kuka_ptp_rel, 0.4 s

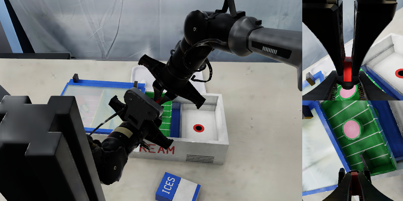R joints 31 98 -76 15 54 54, 319 -55 175, 21 34 -92, -45 -80 -40, 7. L joints -66 110 -44 -48 -58 45, 317 -41 151, 90 -41 -16, -44 -80 -41, 25. Camera -157 -48 592, 75 2 -66, 3 -100 0

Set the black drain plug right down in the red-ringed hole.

R: PTP_REL {A1 0.08, A2 -0.06, A3 0.14, A4 0.07, A5 -0.22, A6 -0.34}
R: GRIP(0.0)
L: PTP_REL {A1 -0.01, A2 0.00, A3 -0.03, A4 -0.05, A5 -0.01, A6 0.04}
L: GRIP(46.4)
